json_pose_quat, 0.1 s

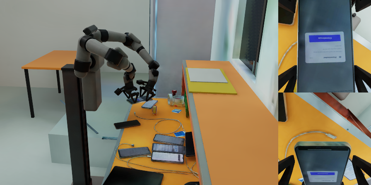R 253 22 124, 14 10 -98, -58 82 0, 89. L 333 77 117, -42 -28 -87, -56 83 0, 84. Camera 482 -1755 828, -9 93 -34, 100 10 0
{"right": {"position": [0.253, 0.022, 0.124], "rotation": [0.082, -0.301, 0.950, 0.028], "gripper": 0.089}, "left": {"position": [0.333, 0.077, 0.117], "rotation": [0.249, 0.285, -0.923, 0.074], "gripper": 0.084}}

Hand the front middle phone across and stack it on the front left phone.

{"right": {"position": [0.249, 0.018, 0.157], "rotation": [0.084, -0.301, 0.949, 0.028], "gripper": 0.084}, "left": {"gripper": 0.042}}
